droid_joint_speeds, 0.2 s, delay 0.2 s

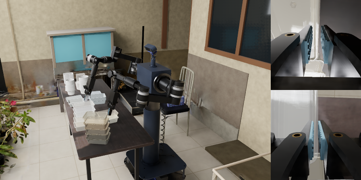R joints 18 87 -48 89 88 44, 628 -112 234, 34 1 -94, 1 -100 -1, 6. L joints -10 104 -61 96 -90 -79, 447 -27 110, 28 3 -96, -8 100 0, 12. Torso joints 135. Base. Camera 950 1790 1009, -36 -87 -34, -93 38 0

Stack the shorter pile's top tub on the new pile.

[0.05, 0.03, 0.07, 0.04, 0.04, -0.03, 1.00, -0.33, -0.75, -0.88, -0.33, -0.08, -0.10, 0.36, 0.000, 0.000, 0.000, 0.00]
